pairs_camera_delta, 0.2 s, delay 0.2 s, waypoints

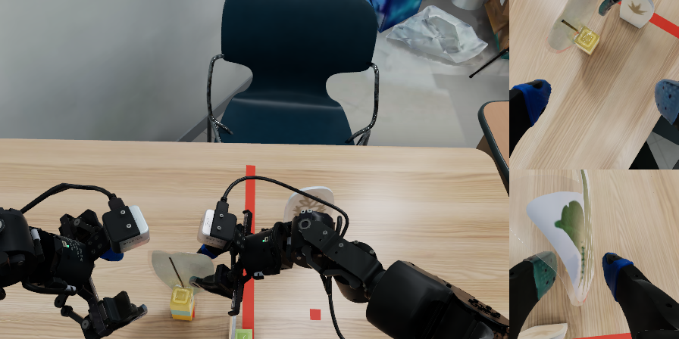R -88 152 719, -83 30 46, 10 -75 66, 35. L -166 149 623, 41 36 84, 48 70 -54, 83. Camera 789, 3 -63 -77

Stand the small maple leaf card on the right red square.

R: position x=+3 y=+1 z=+0 rotation rx=+0.0 ry=+0.6 rz=-0.6 grip=+2 | L: position x=+0 y=+0 z=+0 rotation rx=-0.1 ry=+0.3 rz=+0.2 grip=+1
